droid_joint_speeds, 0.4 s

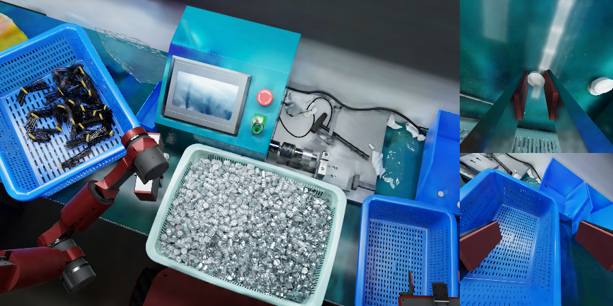R joints 93 -61 -80 -133 26 83 -15, 394 -424 168, 79 -1 -61, 28 -88 37, 92. L joints -104 -95 123 -103 -4 118 -140, 440 282 14, 0 0 -100, 97 26 0, 19. Camera 173 -26 1096, 35 12 -93, 33 -94 0

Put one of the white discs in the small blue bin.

[0.00, 0.00, 0.00, 0.00, 0.00, 0.00, 0.00, 0.00, -0.04, -0.01, -0.01, -0.09, -0.01, 0.12, -0.01, 0.88]
